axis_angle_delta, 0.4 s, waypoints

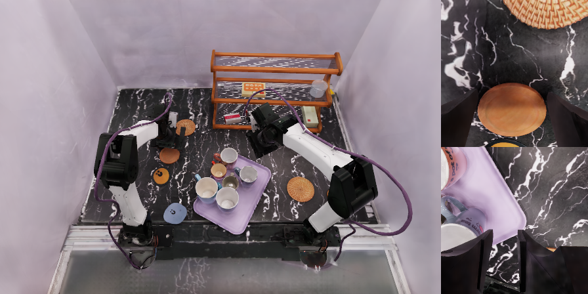R 286 -127 128, 34 21 -91, 47 -88 -3, 26. L 384 252 17, 38 -6 -92, -14 -99 1, 87. Camera -185 0 942, 52 3 -85, 0 -100 -3

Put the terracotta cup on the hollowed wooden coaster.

right position: 1.5 5.1 0.1; rotation: -0.21 0.07 0.97 8.7; gripper: 2.6
left position: -3.1 0.4 -0.7; rotation: 0.13 0.99 0.00 2.7; gripper: 8.7
